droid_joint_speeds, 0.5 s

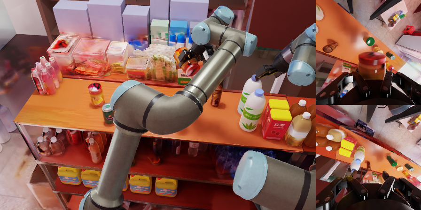R joints 46 -127 112 -94 -70 -40, 373 -352 415, 46 5 -89, -2 100 4, 88. L joints 37 -58 47 -75 -64 -63, 615 -101 361, 30 32 -90, -21 94 26, 72. Camera -331 309 1094, 69 -20 -70, -28 -96 0

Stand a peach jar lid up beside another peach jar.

[0.00, 0.00, 0.00, 0.00, 0.00, 0.00, 0.00, 0.00, 0.01, -0.03, 0.03, 0.00, 1.35, 0.65]
